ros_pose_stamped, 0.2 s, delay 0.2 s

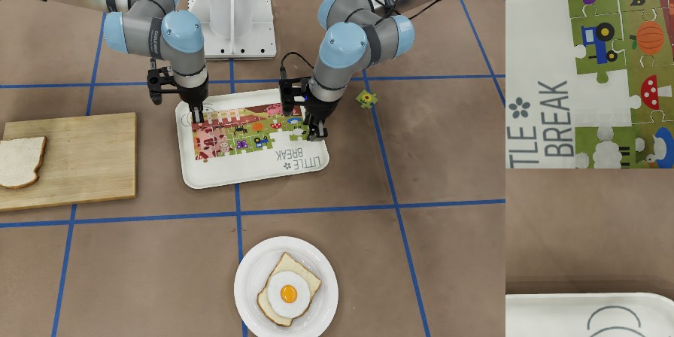R 332 -104 17, 0 0 -100, -99 -10 0, 0. L 403 185 50, 0 0 -100, -100 -2 0, 45. Camera 852 -40 828, -41 8 -91, 8 100 5
right_pose: {position: {x: 0.3316, y: -0.1042, z: 0.0172}, orientation: {x: 0.742, y: -0.671, z: 0.000, w: 0.003}}
right_gripper: {position: 0.0000}
left_pose: {position: {x: 0.4030, y: 0.1850, z: 0.0496}, orientation: {x: 0.714, y: -0.701, z: 0.000, w: 0.002}}
left_gripper: {position: 0.0446}

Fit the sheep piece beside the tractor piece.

right_pose: {position: {x: 0.3317, y: -0.1043, z: 0.0172}, orientation: {x: 0.742, y: -0.671, z: 0.001, w: 0.003}}
right_gripper: {position: 0.0001}
left_pose: {position: {x: 0.3962, y: 0.1667, z: 0.0486}, orientation: {x: 0.746, y: -0.666, z: 0.000, w: 0.002}}
left_gripper: {position: 0.0347}
